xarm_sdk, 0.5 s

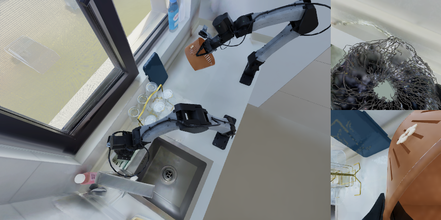R 316 -64 189, 64 43 -64, -10 -77 -62, 6. L 453 580 30, 52 26 -81, 43 -90 -1, 98. Camera 124 560 818, 27 -33 -91, -87 -49 -8
right.set_servo_cartesian([315.7, -63.7, 189.2, -135.6, -26.9, -31.5])
right.set_gripper_position(51)
left.set_servo_cartesian([453.1, 579.7, 29.8, -179.1, -35.4, 25.1])
left.set_gripper_position(845)

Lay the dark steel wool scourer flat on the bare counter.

right.set_servo_cartesian([335.3, -23.8, 219.2, -111.7, -20.3, -63.1])
right.set_gripper_position(0)
left.set_servo_cartesian([456.4, 579.2, 19.1, -180.0, -35.0, 25.3])
left.set_gripper_position(849)
